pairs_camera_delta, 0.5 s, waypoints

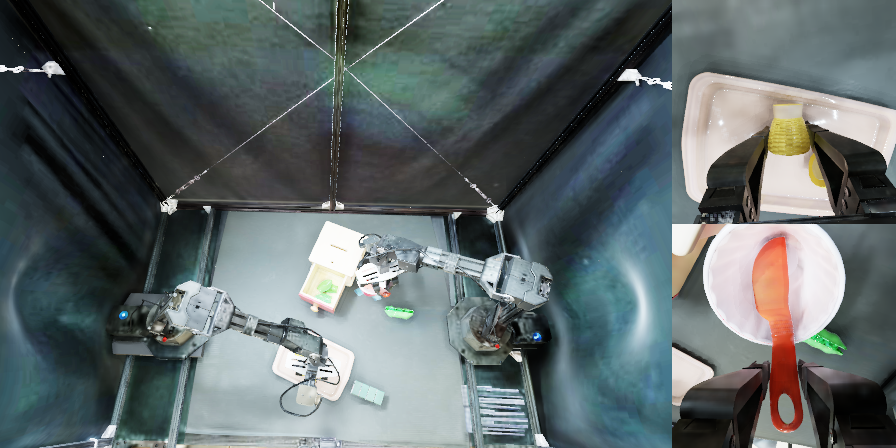R 138 196 1117, 6 64 77, 95 -27 16, 20. L -70 448 1126, -10 64 76, -99 -17 1, 33. Camera 1227, 3 -44 -90

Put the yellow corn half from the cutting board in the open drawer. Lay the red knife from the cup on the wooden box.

R: position x=+0 y=-25 z=-55 rotation rx=-0.3 ry=+0.4 rz=-0.3 grip=-15 | L: position x=+30 y=-110 z=-37 rotation rx=+3.6 ry=+7.2 rz=+3.8 grip=-11
